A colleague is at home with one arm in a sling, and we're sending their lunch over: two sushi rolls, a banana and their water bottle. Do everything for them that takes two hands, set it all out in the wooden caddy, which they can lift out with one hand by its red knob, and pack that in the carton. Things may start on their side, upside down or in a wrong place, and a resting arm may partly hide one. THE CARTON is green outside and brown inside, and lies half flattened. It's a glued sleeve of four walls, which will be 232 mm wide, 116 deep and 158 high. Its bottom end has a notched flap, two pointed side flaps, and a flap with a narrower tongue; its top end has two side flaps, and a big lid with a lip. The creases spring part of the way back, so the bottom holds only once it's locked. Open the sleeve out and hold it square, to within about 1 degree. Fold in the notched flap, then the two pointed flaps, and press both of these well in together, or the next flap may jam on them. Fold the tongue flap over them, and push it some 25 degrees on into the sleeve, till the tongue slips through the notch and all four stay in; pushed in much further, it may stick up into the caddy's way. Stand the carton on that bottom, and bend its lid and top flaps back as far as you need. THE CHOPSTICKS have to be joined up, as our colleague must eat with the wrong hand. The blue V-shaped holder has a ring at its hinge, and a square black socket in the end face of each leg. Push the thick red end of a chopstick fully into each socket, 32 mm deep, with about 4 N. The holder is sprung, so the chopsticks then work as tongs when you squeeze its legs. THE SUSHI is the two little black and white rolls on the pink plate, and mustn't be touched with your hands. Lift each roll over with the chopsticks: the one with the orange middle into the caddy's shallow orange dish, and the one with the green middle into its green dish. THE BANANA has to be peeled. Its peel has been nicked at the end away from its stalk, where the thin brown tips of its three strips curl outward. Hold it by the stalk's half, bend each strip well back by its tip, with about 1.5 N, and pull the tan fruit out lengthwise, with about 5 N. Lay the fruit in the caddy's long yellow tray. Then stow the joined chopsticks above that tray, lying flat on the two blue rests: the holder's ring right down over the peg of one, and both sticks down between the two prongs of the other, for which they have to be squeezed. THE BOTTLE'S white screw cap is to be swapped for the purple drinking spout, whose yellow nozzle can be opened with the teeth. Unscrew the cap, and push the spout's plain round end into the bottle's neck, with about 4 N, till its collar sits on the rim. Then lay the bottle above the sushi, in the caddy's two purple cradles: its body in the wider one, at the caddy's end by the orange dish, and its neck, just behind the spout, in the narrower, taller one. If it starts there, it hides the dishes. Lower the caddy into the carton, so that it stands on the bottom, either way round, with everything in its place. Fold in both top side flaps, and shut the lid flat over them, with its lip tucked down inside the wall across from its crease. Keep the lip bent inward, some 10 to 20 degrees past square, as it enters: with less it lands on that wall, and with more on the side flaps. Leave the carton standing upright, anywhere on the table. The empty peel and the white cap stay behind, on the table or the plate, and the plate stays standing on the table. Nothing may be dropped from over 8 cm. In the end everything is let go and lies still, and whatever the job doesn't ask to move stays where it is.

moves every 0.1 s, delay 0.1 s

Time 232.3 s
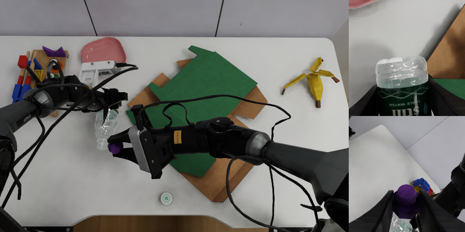C567 R471656302405530506482428567029 L457701348526592528596474498056

R509462510516495505490 L488497506509511510490
R508458511518495506490 L487496506510513510490
R508455512520494506490 L486495507511514511490
R509450515524494506490 L484493508513517514490
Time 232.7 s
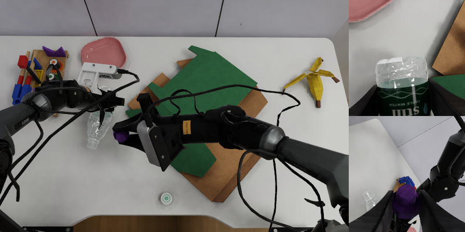C567 R475646307404527508481415550029 L454701348520592534597486481056

R508448516525493506490 L483492509514518515490
R506451516525493506490 L484491509514518515490
R505454516526493506490 L486490509514518514490
R503458516526493506490 L487489508514518514490
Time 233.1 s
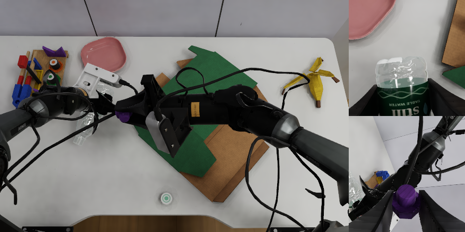C567 R477634313403520509482405524029 L450700349515589543592504461056

R501461517526493506490 L488488508514519514490
R498466518525493505490 L489487508514519514490
R496473518524494504490 L491487508513519514490
R497481511517495503490 L493490507510513510490
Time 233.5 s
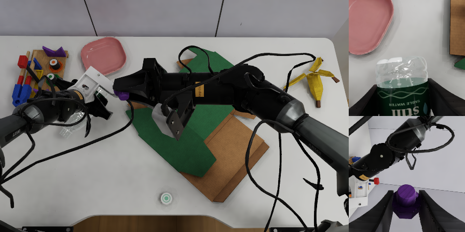C567 R477625318401514509486401499029 L448698350513585551581520445056

R497485511516495503490 L494490506509511509490
R496486511515495503490 L495490505509511508490
R495486512516495504490 L495490505509511508490
R495488510514496504490 L496491505508510508490
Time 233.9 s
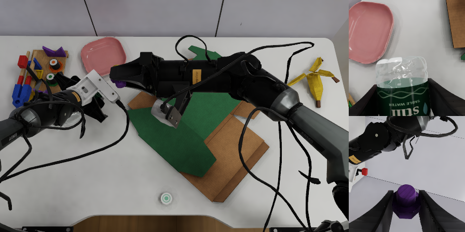C567 R475623323401512507487403479029 L447695351512581557569534436056

R496488508511496504490 L497492504507508506490
R496488506509496504490 L497492503506507505490
R497488506509496504490 L498492503506507505490
R497488506509497504490 L497493503505507505490
